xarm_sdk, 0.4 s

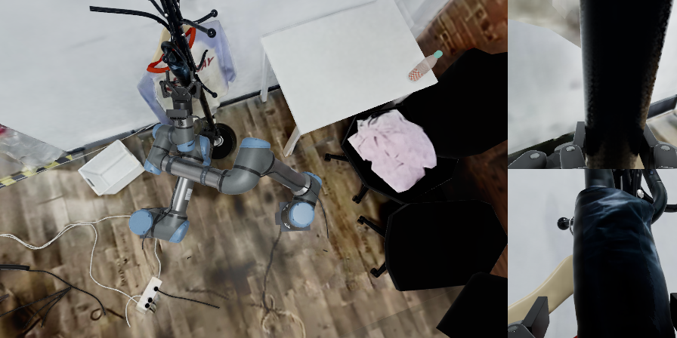R 549 116 1203, 80 -4 60, -8 -100 4, 88. L 626 91 403, 92 -13 -38, -15 -99 0, 40. Camera -42 -119 2160, 20 -3 -98, -5 -100 2
right.set_servo_cartesian([548.8, 116.0, 1203.5, 4.0, -52.8, 172.3])
right.set_gripper_position(850)
left.set_servo_cartesian([626.0, 90.9, 403.0, -179.6, -67.9, -8.7])
left.set_gripper_position(387)

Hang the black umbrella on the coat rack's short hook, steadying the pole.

right.set_servo_cartesian([483.4, 108.3, 1214.5, 0.9, -60.4, 181.2])
left.set_gripper_position(0)
